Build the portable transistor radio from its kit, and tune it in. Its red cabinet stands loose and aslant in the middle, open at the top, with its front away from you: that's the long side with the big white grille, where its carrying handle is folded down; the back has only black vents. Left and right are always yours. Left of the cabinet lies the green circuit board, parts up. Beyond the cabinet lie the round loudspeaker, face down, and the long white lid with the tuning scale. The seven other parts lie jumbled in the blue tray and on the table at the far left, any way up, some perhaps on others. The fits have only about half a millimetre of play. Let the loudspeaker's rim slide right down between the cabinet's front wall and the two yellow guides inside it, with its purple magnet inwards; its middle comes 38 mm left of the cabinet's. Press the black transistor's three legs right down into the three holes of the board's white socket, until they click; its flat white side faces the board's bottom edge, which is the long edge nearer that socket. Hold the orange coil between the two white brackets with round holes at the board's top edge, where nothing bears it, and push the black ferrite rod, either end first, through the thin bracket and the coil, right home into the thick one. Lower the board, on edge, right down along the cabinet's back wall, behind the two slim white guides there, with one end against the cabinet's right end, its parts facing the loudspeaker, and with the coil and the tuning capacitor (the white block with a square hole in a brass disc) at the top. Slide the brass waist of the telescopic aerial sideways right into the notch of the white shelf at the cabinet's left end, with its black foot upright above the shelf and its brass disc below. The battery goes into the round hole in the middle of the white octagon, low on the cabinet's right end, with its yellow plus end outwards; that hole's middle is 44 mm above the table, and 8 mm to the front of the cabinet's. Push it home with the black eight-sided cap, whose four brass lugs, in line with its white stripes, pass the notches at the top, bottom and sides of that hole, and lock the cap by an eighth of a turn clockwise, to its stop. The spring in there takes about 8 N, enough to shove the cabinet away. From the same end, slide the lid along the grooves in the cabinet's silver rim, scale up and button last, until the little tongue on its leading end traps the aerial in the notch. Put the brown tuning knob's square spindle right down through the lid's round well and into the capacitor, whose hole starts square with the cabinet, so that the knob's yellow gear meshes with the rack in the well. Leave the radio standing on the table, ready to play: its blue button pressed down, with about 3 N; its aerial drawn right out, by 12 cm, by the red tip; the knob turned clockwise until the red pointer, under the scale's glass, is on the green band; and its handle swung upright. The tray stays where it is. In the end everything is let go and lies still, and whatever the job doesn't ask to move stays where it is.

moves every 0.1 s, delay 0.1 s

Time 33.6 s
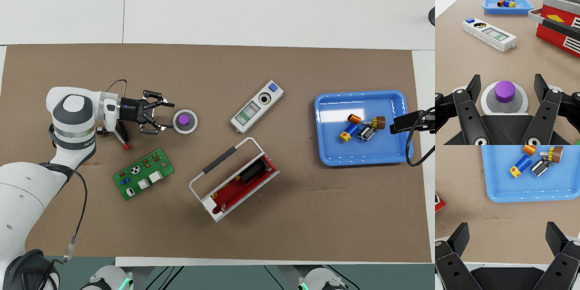C584 R604636275498600494600502500087e596582161 L459696298593536493494496400072e396606201

L507499508504502494500
L505497507503501495500
L503495506502500496500
L502494505502500496500
L502493505502500497500
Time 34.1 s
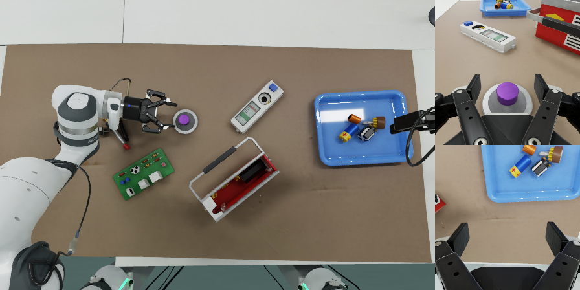C584 R604636275498600494600502500087e596582161 L461697299594534491492498400072e396609204

L502494504502500497500
L501496504502500497500
L501498503
hold
hold
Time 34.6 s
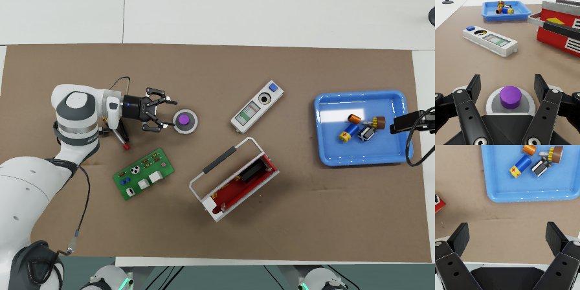C584 R604636275498600494600502500087e596582161 L461695300595531492492500400072e396609204

hold
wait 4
L504509497
L507517495
L510524494
L511528494
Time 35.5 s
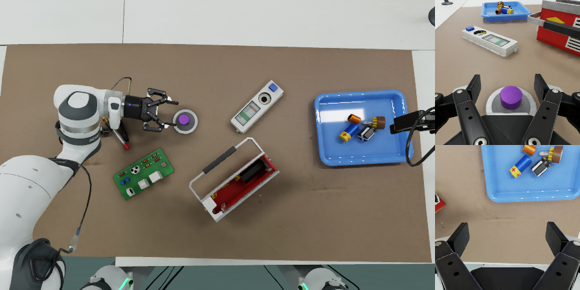C584 R604636275498600494600502500087e596582161 L462697299595530491491501400072e396610205

L509525496
L508521497
L506517498
L506514499
L505511499
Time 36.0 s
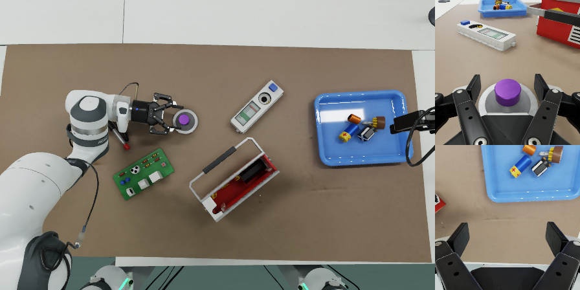C584 R604636275498600494600502500087e596582161 L465704298595529491490500400072e397614208

L505511499
L505512500
L505514500
L505513500
L504511500
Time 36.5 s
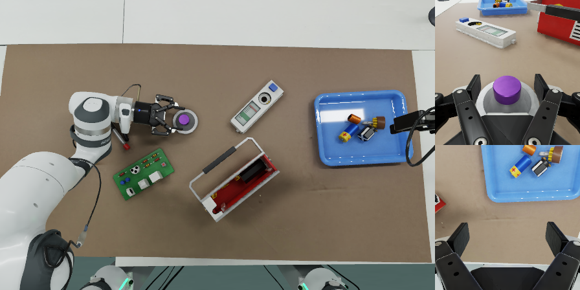C584 R604636275498600494600502500087e596582161 L466707298595529491491500400072e397615208

L504508501
L503505501
L503504501
L503504501
L503504501
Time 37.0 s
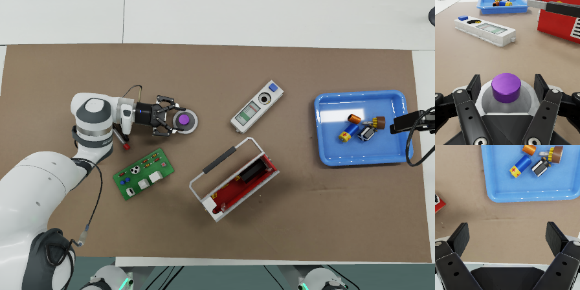C584 R604636275498600494600502500087e596582161 L466708298595529491491500400072e397615209

L502503501
L501502500
hold
L498500500
L497500500
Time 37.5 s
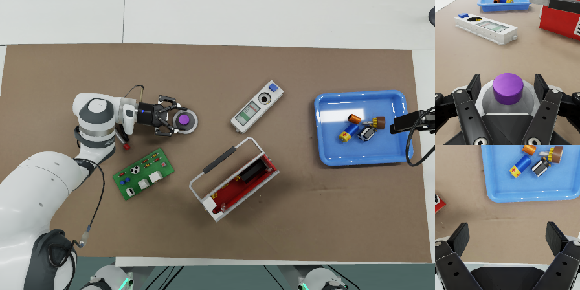C584 R604636275498600494600502500087e596582161 L467709298595531492491501400072e398615209

L498500499
hold
hold
L501499498
L500499498
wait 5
L500499499500500500460
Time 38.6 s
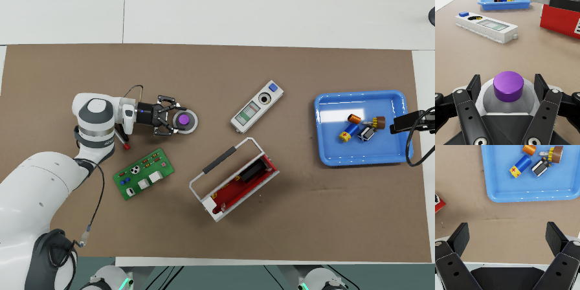C584 R604636275498600494600502500087e596582161 L467710298595531492492501400072e398615209

L500498499500500500460
L500498499500500500460
L500498499500500500460
L500498499500500500461
L500498499500500500462
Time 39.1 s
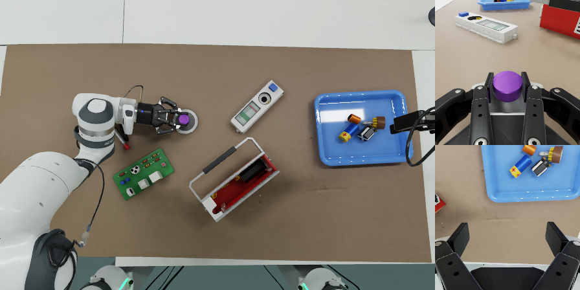C584 R604636275498600494600502500087e596582161 L467710298595531492492501400039e398615209

L500498499500500500462
hold
hold
hold
hold
L500481501
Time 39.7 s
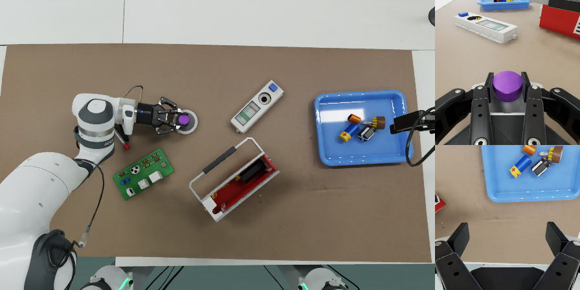C584 R604636275498600494600502500087e596582161 L467710298595531492492501400039e398614208

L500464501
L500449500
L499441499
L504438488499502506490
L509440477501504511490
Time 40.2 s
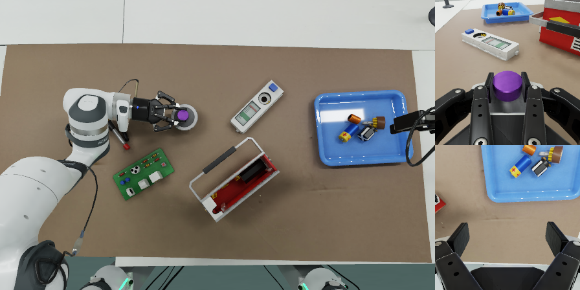C584 R604636275498600494600502500087e596582161 L467695299595529493492504400035e397609203

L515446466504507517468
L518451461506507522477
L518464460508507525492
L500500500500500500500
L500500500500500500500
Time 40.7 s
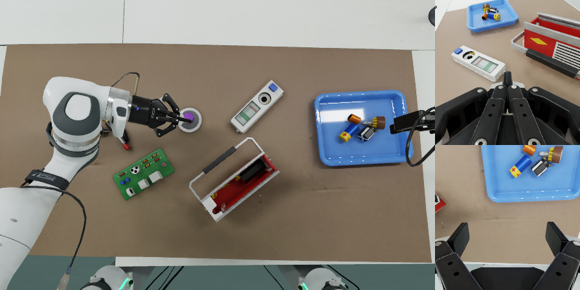C584 R604636275498600494600502500087e596582161 L475672288589545488482511402000e398596188

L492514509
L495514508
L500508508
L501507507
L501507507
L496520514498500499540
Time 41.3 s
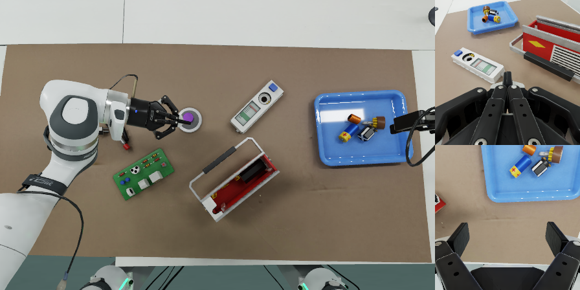C584 R604636275498600494600502500087e596582161 L474672287589543489483510402000e398595187

L491532521496498497540
L489535524496498496540
L487539528495497494540
L487537529495497494540
L489533528496497494533
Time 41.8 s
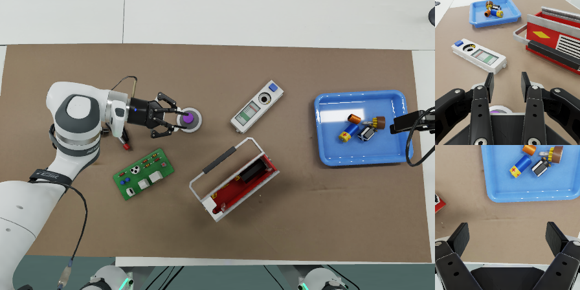C584 R604636275498600494600502500087e596582161 L470682291591540489486506401045e398599193

L493523522497498495521
L495518520498499496508
L497514518498499496500
L497513517498498496500
L497513515498498496500
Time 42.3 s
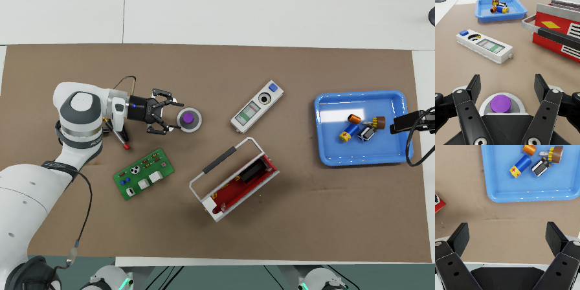C584 R604636275498600494600502500087e596582161 L467691297593536490489503401072e398605200

L497512514498499497500
L497511513499499497500
L498510513499499497500
L498509512499499497500
L498510512499499497500
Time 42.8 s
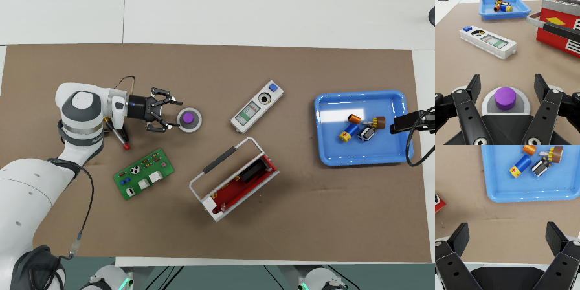C584 R604636275498600494600502500087e596582161 L465695299594534491490501400072e397608203

L499507511499499497500
L500505509
L501503508
L502502507
L502501507
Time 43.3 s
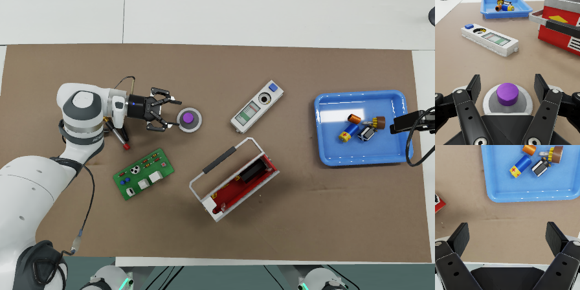C584 R604636275498600494600502500087e596582161 L464697300594533492491500400072e397610205

L502501507
L501502506
L500502505
L500502503
hold
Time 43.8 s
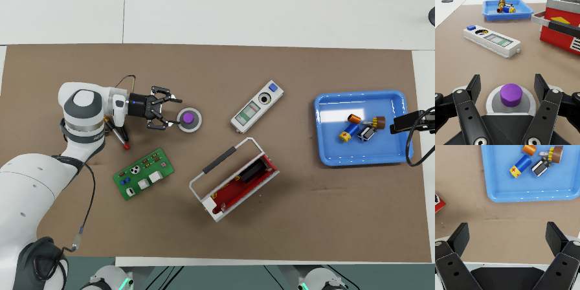C584 R604636275498600494600502500087e596582161 L465697302595532492491500400072e396611206

hold
L500498499
L500498498
L500499498
L500499498
L500499498
L500499498
L500499498
L500499498
L505509495
L509516493
L511520493
L511524495
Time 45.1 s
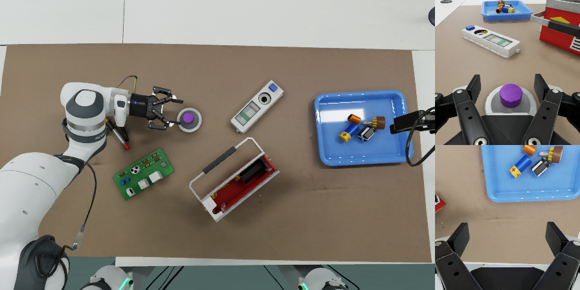C584 R604636275498600494600502500087e596582161 L466698301595531491491500400072e396612206

L510524498
L509523499
L507521501
L506519501
L505517502
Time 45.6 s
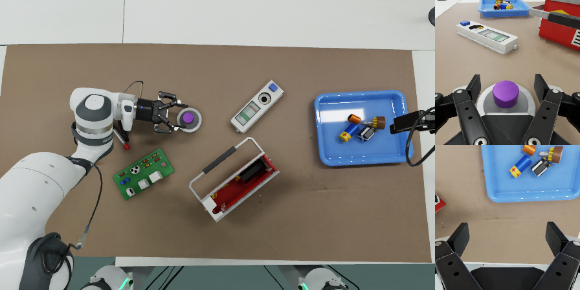C584 R604636275498600494600502500087e596582161 L469704299595530491490499400072e398614208

L505517503
L505517503
L505516503
L504513503
L504511504
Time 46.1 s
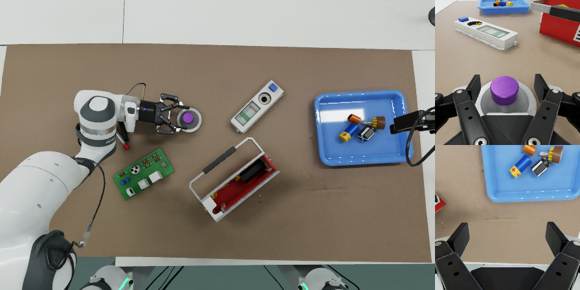C584 R604636275498600494600502500087e596582161 L470707298595530491491499400072e398615208

L503509504
L503508504
L502508504
L502508504
L502507504
L502505503
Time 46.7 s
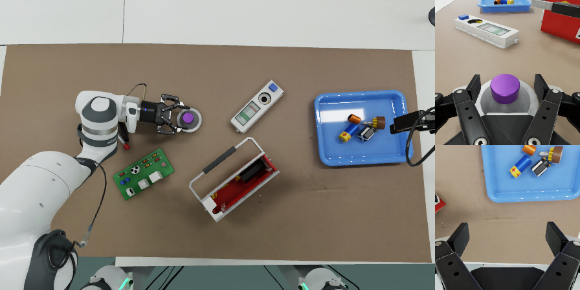C584 R604636275498600494600502500087e596582161 L470708299595531492491500400072e398615209

L501503503
L500500503
L499499502
hold
hold
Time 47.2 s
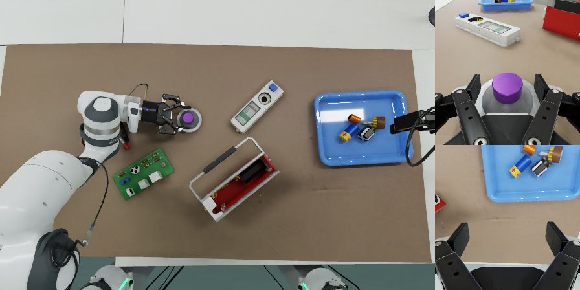C584 R604636275498600494600502500087e596582161 L471709299595531492491500400072e399616209

hold
hold
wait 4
L500500499500501500460
L500500499500501500460
L500500499500501500460
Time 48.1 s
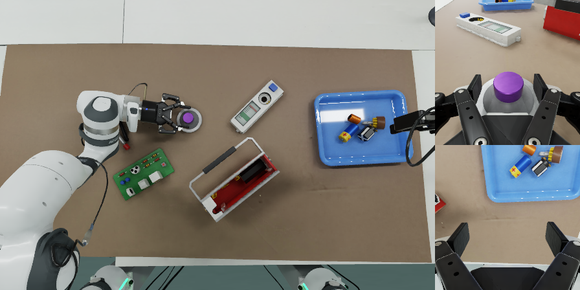C584 R604636275498600494600502500087e596582161 L470709300595532492492500400062e399616209

L500500499500501500460
L500500499500500500461
L500500499500500500462
L500500499500500500462
hold
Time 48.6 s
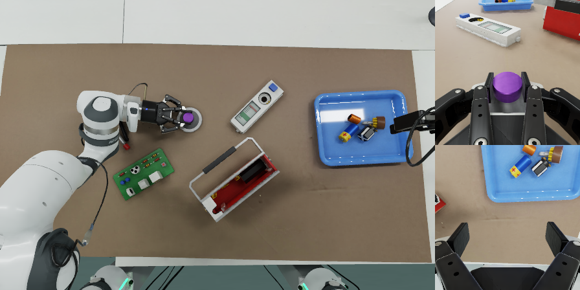C584 R604636275498600494600502500087e596582161 L470709300595532492491500400038e399616209

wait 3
L500483499
L501465499
L501448499
L500433498
L504426487501502505490
L507426475503504511490
L512431462505506516490
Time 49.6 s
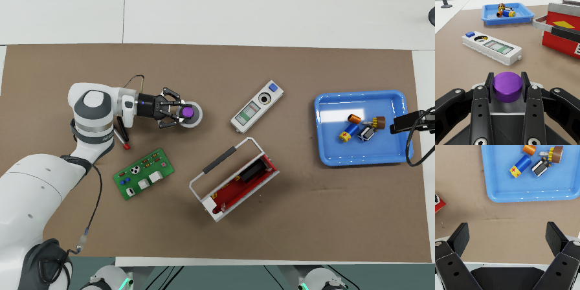C584 R604636275498600494600502500087e596582161 L472693301595531491490503401038e399610204

L514435455507506520490
L515449452509506522490
L513460451510506524490
L511477453511506524490
L510488455511506523490
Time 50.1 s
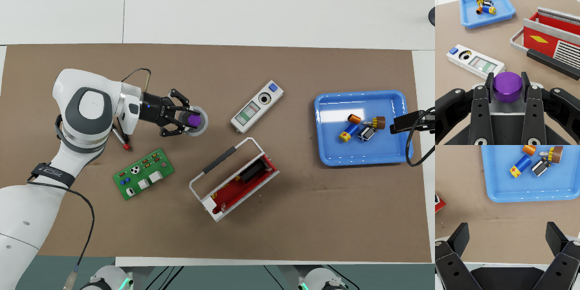C584 R604636275498600494600502500087e596582161 L480674288583553485476511404038e401596188

L509495458512506523490
L509498459512506523490
L510497460512507523490
L511495460513507522490
L511493461513507522490
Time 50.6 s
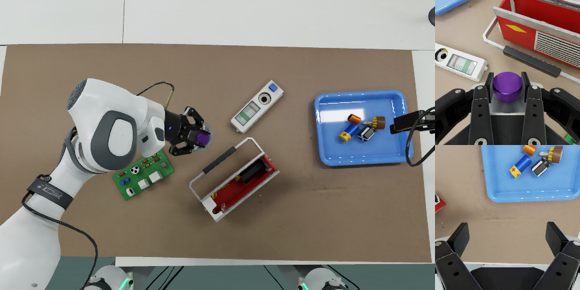C584 R604636275498600494600502500087e596582161 L486674274563576485460515410038e403590176

L510493461514506522490
L510492462514506522490
L510492462515507521490
L510491463515507521490
L510491464515507521490
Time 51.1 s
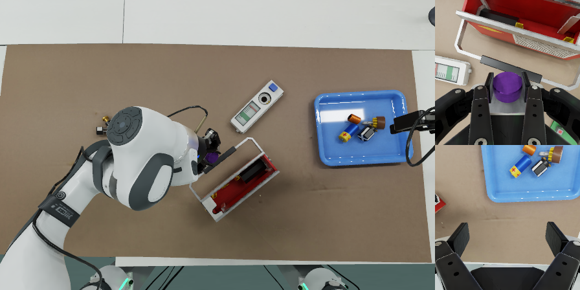C584 R604636275498600494600502500087e596582161 L492674260537592491444514418038e404587168

L511491465516507520490
L511491465516507520490
L511491464515508520490
L510490464515508520490
L509488468514507519490
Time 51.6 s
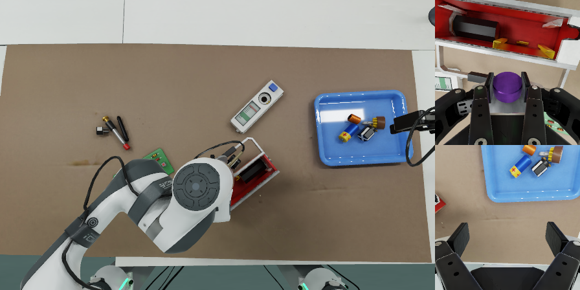C584 R604636275498600494600502500087e596582161 L499675247510599503431510429038e406586164

L509486474513506517490
L508486480512505514490
L506487490509503509490
L506490494508502507490
L506491497508501506490
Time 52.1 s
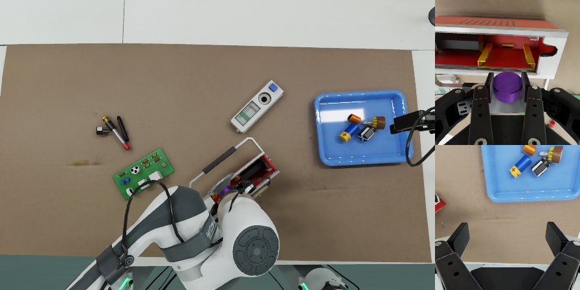C584 R604636275498600494600502500087e596582161 L501674236492599514423503436038e409586161

L507492498508501506490
L509492496508501506490
L510492496507501506490
L510492496507501506490
L510492497507501505490
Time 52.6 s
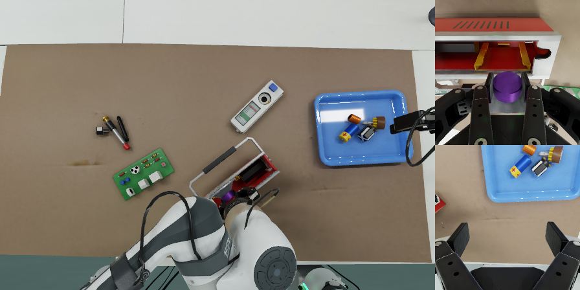C584 R604636275498600494600502500087e596582161 L502674233485597519421499439038e411586160

L509492500507501503490
L507492502506500502490
L505492504505499501490
L504491505505498500490
L504491505505498500490
